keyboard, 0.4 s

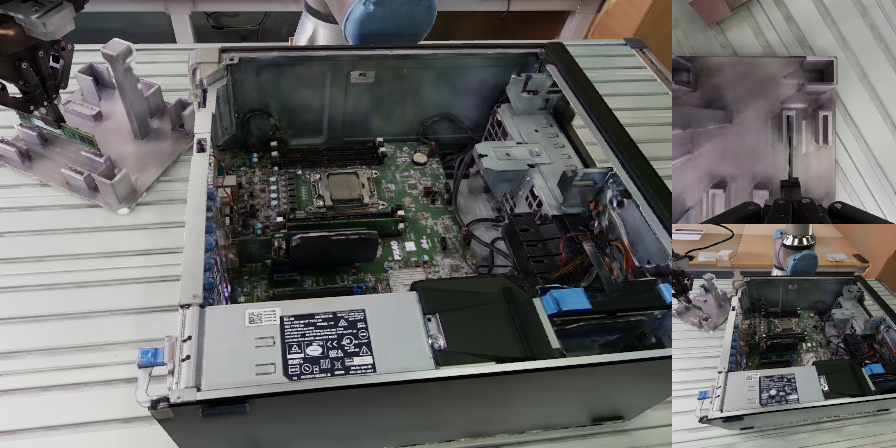R -337 430 502, 0 100 0, -40 0 -92, 2. Camera 499, 5 78 63, 100 -7 0

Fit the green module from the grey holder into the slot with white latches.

> r13 s1 x2
